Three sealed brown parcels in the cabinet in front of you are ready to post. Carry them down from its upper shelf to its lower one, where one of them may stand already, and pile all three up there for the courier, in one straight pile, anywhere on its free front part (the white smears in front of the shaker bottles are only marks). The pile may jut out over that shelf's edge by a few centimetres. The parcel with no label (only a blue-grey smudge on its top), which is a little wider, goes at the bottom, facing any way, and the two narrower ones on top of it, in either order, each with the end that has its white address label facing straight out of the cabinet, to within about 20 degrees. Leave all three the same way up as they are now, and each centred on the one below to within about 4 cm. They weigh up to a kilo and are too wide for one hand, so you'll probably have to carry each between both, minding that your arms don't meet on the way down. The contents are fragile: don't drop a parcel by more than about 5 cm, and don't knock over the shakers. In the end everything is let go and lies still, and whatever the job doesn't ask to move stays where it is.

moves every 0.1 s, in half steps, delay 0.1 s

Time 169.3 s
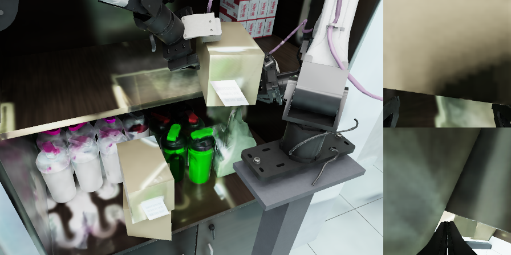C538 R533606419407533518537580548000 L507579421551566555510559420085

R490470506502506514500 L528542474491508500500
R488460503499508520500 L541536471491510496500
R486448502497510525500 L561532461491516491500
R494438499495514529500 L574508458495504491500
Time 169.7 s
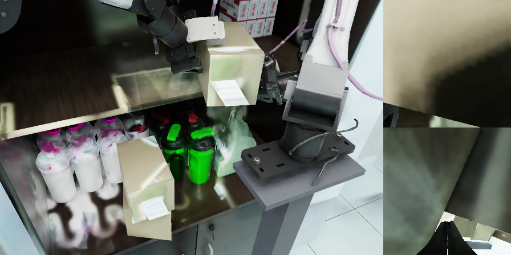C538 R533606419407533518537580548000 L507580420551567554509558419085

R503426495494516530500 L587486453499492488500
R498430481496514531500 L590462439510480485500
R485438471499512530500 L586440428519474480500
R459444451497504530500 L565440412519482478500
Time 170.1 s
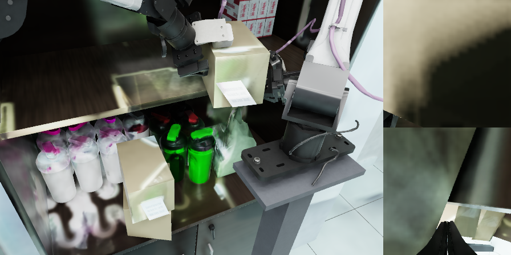C538 R537604418408531522538580547000 L510581416541568560517559421085

R439450433491500531500 L549438404518490477500
R433450423489500532500 L538438403516500477500
R430450419487500531500 L537438407514504476500
R446450442488504530500 L548438434515508474500
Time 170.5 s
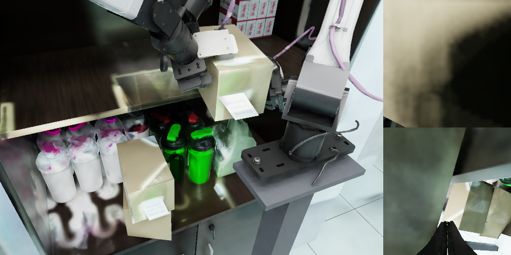C538 R531605407406528517533582546000 L505580402531569565523561424085

R448452442487504527500 L549442437515512474500
R448452437487504527500 L544446432514512471500
R440454417482502527500 L535448419513512473500
R436456407478500527500 L531448413511512472500
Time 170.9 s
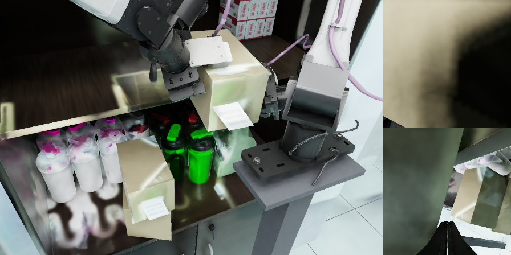C538 R526604398404527513530584546000 L501580392529569566524562425085

R439460406474498525500 L532452416511512472500
R442464405473496523500 L532456420510512469500
R454466426474498521500 L544458441510512471500
R454474424471496519500 L543464443510510469500
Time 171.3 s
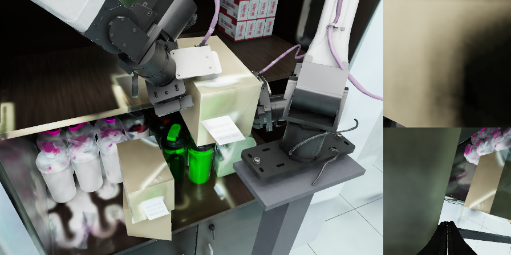C538 R520604387403525507526586544000 L495580380528568567526562426085

R452478421466494519500 L541470440509506469500
R445490411463486517500 L531484433509502467500
R443496412459482516500 L525492434507498468500
R449504426460482514500 L528510447507496468500
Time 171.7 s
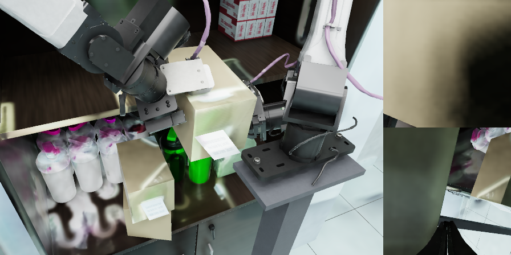C538 R515608379404526496522587544000 L491584371526568569530562428085

R454508435461482512500 L529524459506494470500
R463498449463490513500 L538516472506498470500
R466502452462490510500 L542522478506498470500
R467508453461490508500 L540532482506496470500
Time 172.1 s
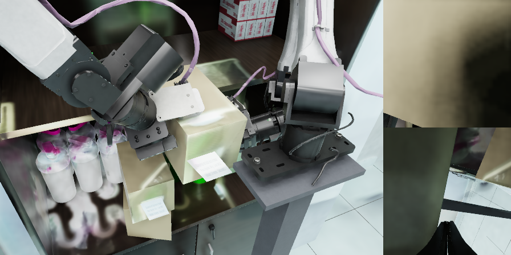C538 R510616374406528482518589543000 L487591365521568570535561429085

R466520450460486505500 L540542482506496470500
R466526446461488503500 L540546482505498471500
R470526448461494503500 L546546487505500471500
R474526449460498505500 L551544491506504470500
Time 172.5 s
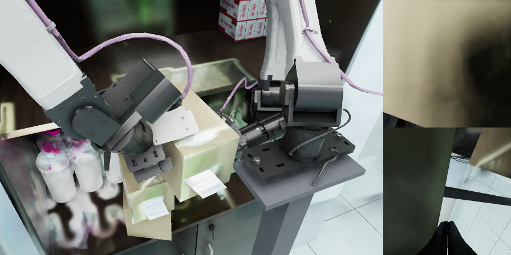C538 R507627371411533468518589542000 L484602361517570570539560431085

R475524456457504506500 L555544500506508470500
R475522461458508508500 L558542508506512470500
R470516474459514511500 L559536524506516470500
R466510488459518516500 L559530538506520470500
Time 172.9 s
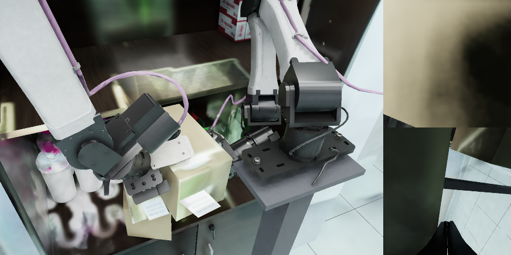C538 R505640370415537463522590539000 L482615360515571569540559430085

R457496506462518519500 L555514556509522469500
R450482520464518523500 L554500567512522470500
R446464534472518526500 L553482575517522470500
R442452541474520530500 L551470578518522471500
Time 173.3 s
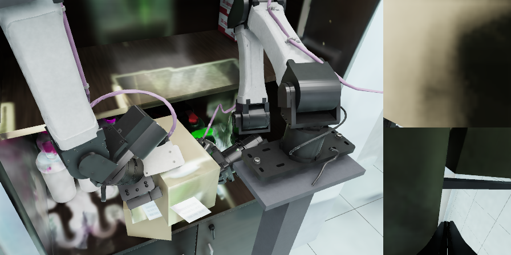C538 R501648376416540462526589536000 L477624367515573567539557428085

R440442546479518534500 L549464577520524472500
R436436553482516538500 L546460578522524473500
R434432559487512540500 L546458580525522472500
R432428562491510542500 L545458577525522472500
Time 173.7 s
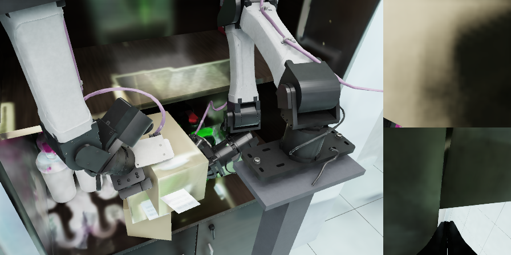C538 R496651384416541465530589534000 L472626375517573567537558428085

R435436551493508541500 L540460573525522472500
R437442538494508539500 L537462569523522471500
R448450524496508540500 L536474553519520474500
R458456513498506541500 L538484541517516475500
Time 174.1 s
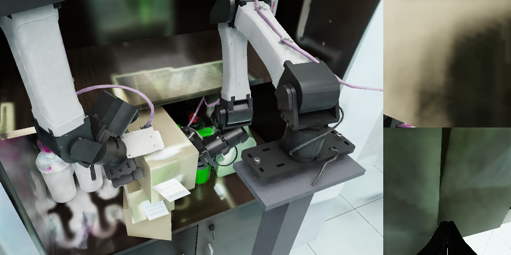C538 R491651393414542471531588535000 L467627383518570569538560429085

R473472500499506535500 L537494525515514478500
R484488488498508528500 L531502513512512484500
R498496481498506519500 L518510504507508490500
R511506477497506510500 L504518497503506495500
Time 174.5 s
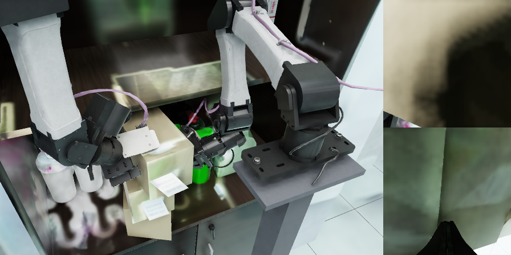C538 R489653395411540478531589533000 L466629385520568570539560430085

R528502478497502505500 L497514492503504495500
R541500480 L492512489502504496500
R545500482496500503500 L490510484
R539498488499500502500 L490506484
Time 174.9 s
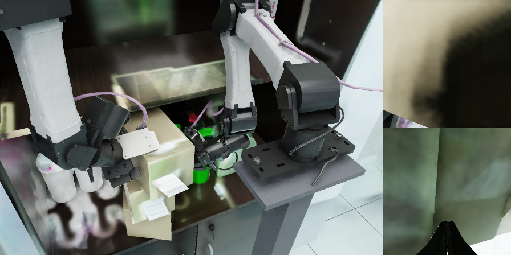C538 R494654395410539479532590531000 L467629385522567571540560430085

R529494490 L489504486502502496500
R523492493 L488500488
R519492498505500504500 L487500489
R516492503507500504500 L486500491
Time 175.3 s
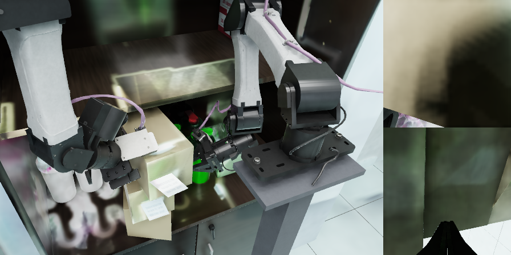C538 R498654394411539479532590529000 L466629383524567571540560430085

R517492506507500504500 L486496493
R518492509505502503500 L484494492
R515494510505502503500 L484494492
R511494505 L487492496
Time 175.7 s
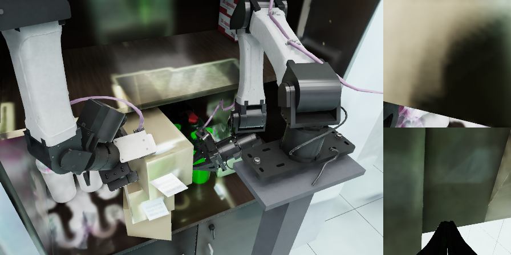C538 R500654396410539480532590530000 L466630382524567570539559430085

R506496501 L491488500
R504496500 L491488500
R504496500 L491488500
R504496502 L493490501
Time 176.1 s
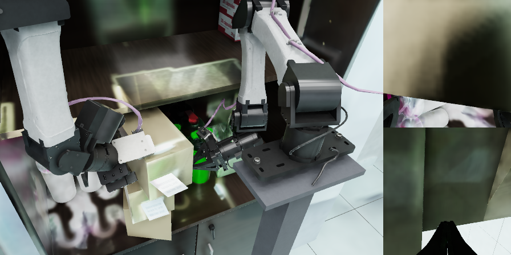C538 R500654395410539480532590530000 L465630382524567570540559430085

R504496502 L498492504
R502496501 L501494503
R502496501
hold
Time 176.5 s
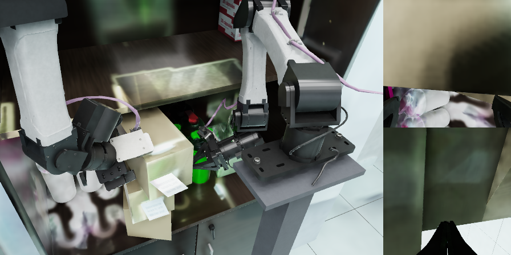C538 R501653396410539480532590531000 L465628382524566571540560431085

hold
hold
hold
hold
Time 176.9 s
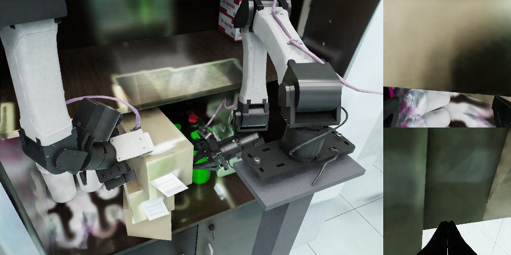C538 R501653396410539481532589531000 L465628382524566571540560431085

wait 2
L501500489500498500493
L503498479503498499493
R502498501 L510494465504498500485
R504498500 L517488457507496499488
R513498500 L523480444508492497476
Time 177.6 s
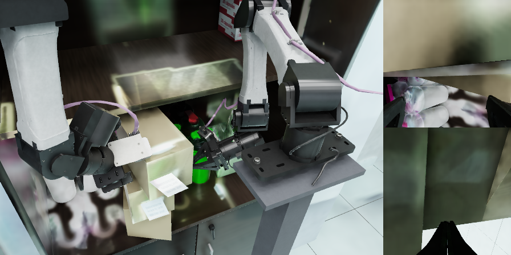C538 R501653396410539481532589532000 L465629377524567570538560430068

R521498499 L524474438510488498482
R528496498 L528472438512484497473
R531496495 L534472443514482498482
R534496490 L541476449514480498473
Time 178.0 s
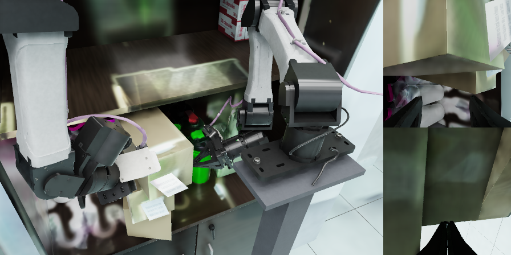C538 R506652398409538483531589533000 L473625364523563574538564433030

R536498486496494498500 L543478452513478500482
R536498482495494496500 L549484473513476502475
R535500479494492495500 L555488491512476503484
R530500475491492496500 L558494517513476504495
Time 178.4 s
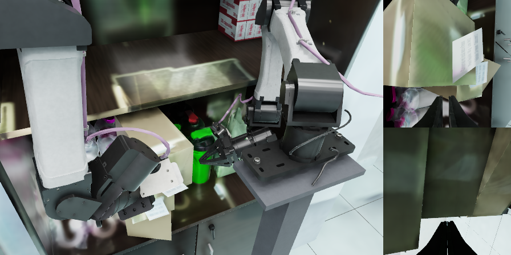C538 R510651398409537485531589534000 L484622358522559578541567438000

R525502476493492496500 L553502528512476508500
R517502475491492496500 L523518520505480512500
R509504473491494496500 L504534524501482516500
R505506471489494495500 L493544532499486520500
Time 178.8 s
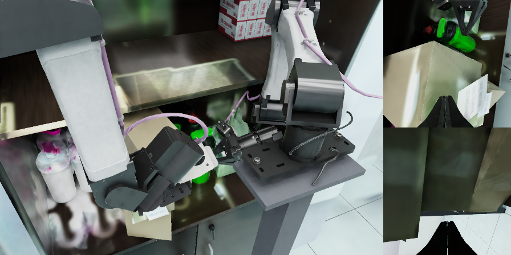C538 R513651399409538484530588535000 L495617364518552583547570446000

R503506475489494495500 L489542541498488517500
R502506477488496497500 L480536546499492515500
R502506477488496497500 L457532539497492514500
R502506481490496497500 L448536530497496514500
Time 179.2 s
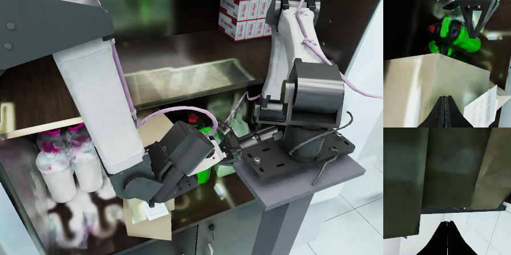C538 R514651397409538483531589534000 L496618371514552584548571448000

R503506486495498497500 L447534523497498512500
R501506489 L435534528498496513500
R500506491 L423532536498492513500
R500504491 L415528541500490513500
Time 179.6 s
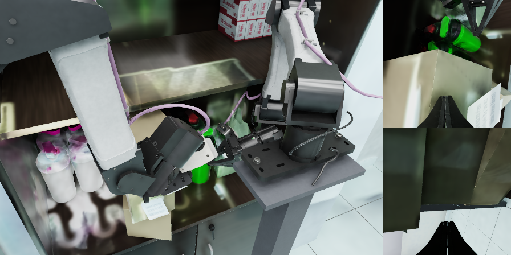C538 R514651397410539481532589533000 L493619373517553583546570445000

R499502493 L415526541501488512500
L421522539501490512500
L447518512502490510500
L472518489502490510500
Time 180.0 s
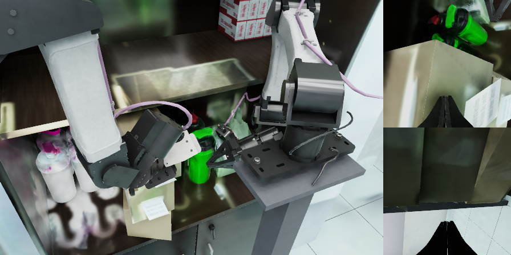C538 R514651395410539480532589532000 L485620378515554583545570445000

L491514460503492508500
L501514438501492507500
L499516446499492506500
L499510448501492503500
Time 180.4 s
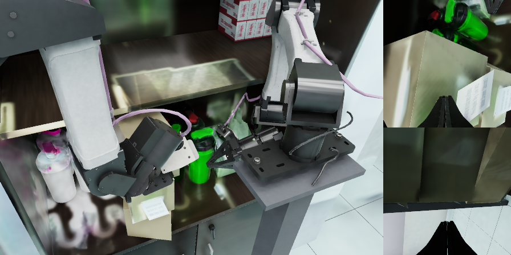C538 R514651395410539480532589532000 L487622370514554583543572445000

L492504456502490501500
L487502458502490501500
L494500462502490501500
L498496472503492499500
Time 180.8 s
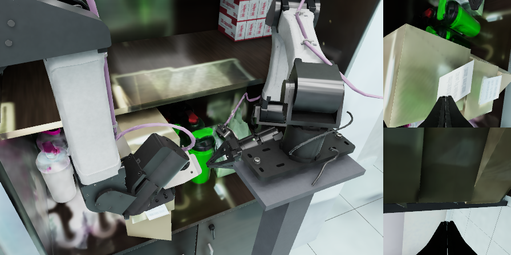C538 R514652396410539481532589533000 L487622363513555583543572446000

L495496478503492499500
L489498481502490501500
L489498481501492503500
L493498479501492503500
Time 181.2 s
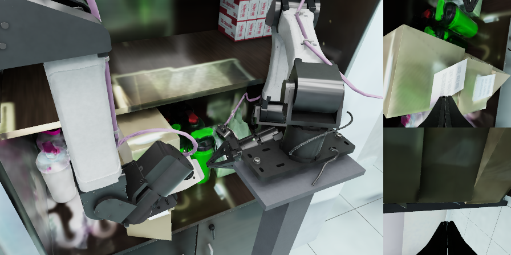C538 R514652396410539481532589533000 L487622361513555583544572446000

L493500479502492501500
L493500479502492501500
L490502484503494504500
L488500492503494504500
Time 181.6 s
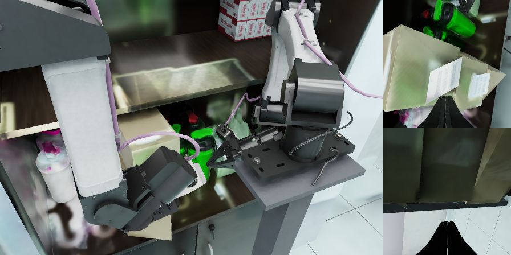C538 R514652396410539481532589533000 L488622358513555583544572446000

L488498497503494504500
L487498498504494502500
L487498498502494501500
L489498499502494501500
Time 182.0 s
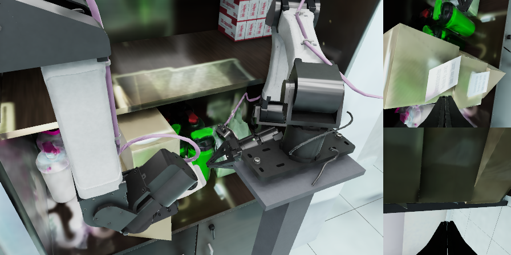C538 R514652396410539481532589532000 L487622357512555583544572446000

L494498499502494501500
hold
hold
hold
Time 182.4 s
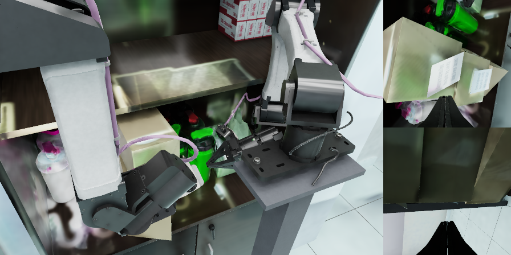C538 R514652396410539481532589532000 L486622357509554584545573448000

L504498502
L504498502
L505498503
L504498502
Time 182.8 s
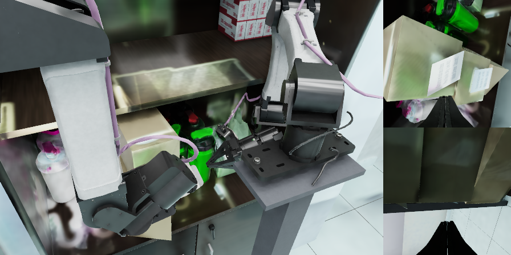C538 R514652396410539481532589532000 L486622357509554584545573448000

hold
hold
hold
R502500501500500500514 L490500497500496500514
R502500501500500500508 L478500496500492500508
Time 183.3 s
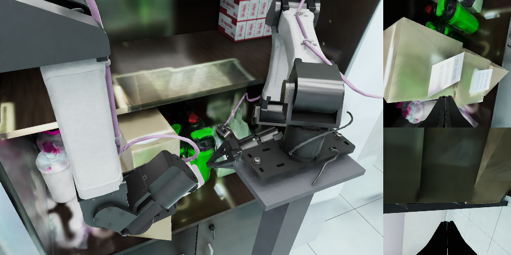C538 R514651396410539481532589532003 L487622357509554584545573448002

R505500503500500500513 L457502492500484500514
R507500504500500500506 L437504487499480502506
R511500505500500500521 L415506483498472504521
R511502505500498500517 L402506481499466502517
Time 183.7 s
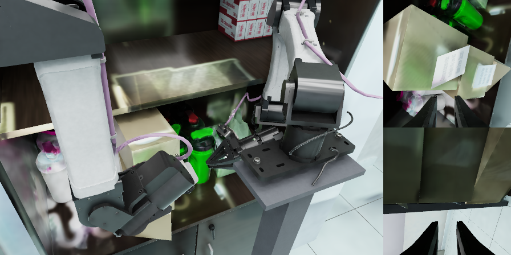C538 R515651396410539482532589532023 L480621356503554584549572452023

R508502502500498500509 L420504486501472503509
R510502498500496500516 L417506484501470503517
R510502494498496499516 L409506482501466503517
R510504494498496499509 L418504485500470504509
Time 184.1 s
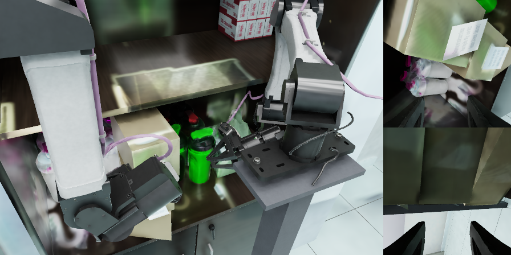C538 R516651398409538482531589532047 L470621353492554584556572459047

R510506494498496499517 L416504486500470504517
R511508492499496497516 L415504487500470504517
R510508489497496496508 L411504486500470504509
R507508486497496496500 L430504488499478506500
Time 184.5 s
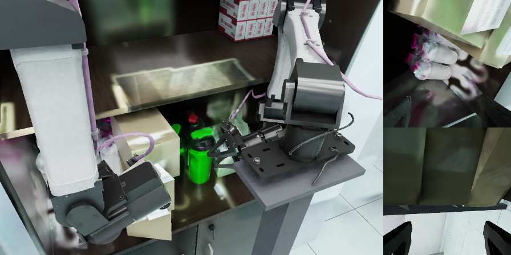C538 R517650399409538483531589533064 L461621352481554582562571467064

R507508486497494496511 L438504490499482506511
R508508488497494496511 L444504491499484506511
R508508488497494496506 L443502490501484507507
R508510488497496496500 L447502490501484507500
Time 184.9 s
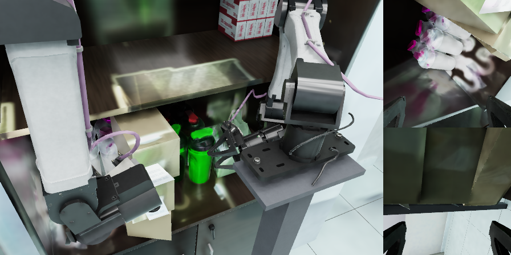C538 R517650399409537483531590532074 L455621351476554580564571471074

R506510487497496496500 L453502491501488507500
R506510487497496496506 L457502492498488508506
R506510487497494496506 L454500493498488508506
R506510487497494496500 L454500493500488509500
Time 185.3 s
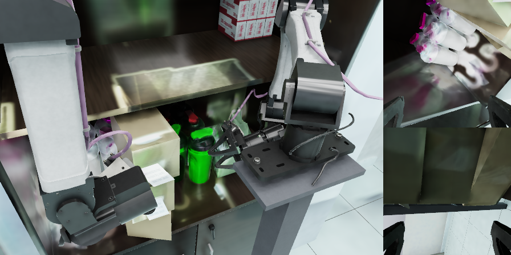C538 R518650399409538483531589533080 L452621350472554579566570475079

R505508489496496498500 L457502492500490509500
R504504491 L461502492500492509500
R502502496 L466502492497494510500
L470502494497496510500
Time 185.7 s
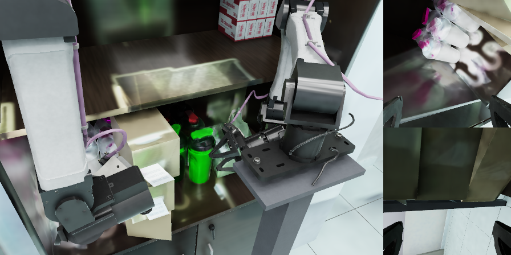C538 R519651398410538481531589532080 L450621350470554579568570477079

L471502495497496510500
L474502494497498510500
L474502494498498508500
L478502496498498508500
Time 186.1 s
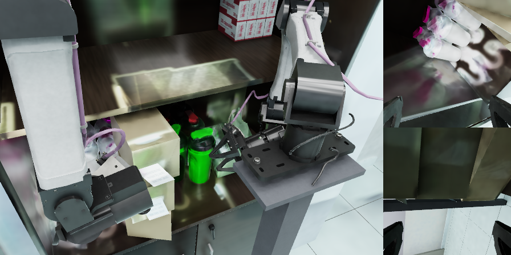C538 R519652398410538481531589532080 L448621349469554578567571477079

L486502497499498506500
L496500500
hold
hold
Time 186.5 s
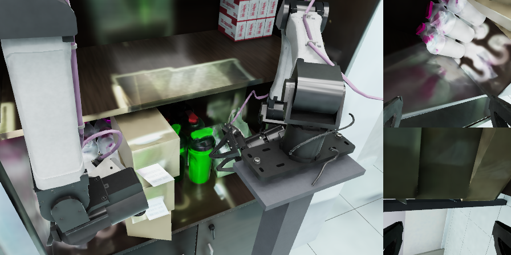C538 R519652398410538481531589532080 L446621349466554577565573477079

hold
hold
hold
hold
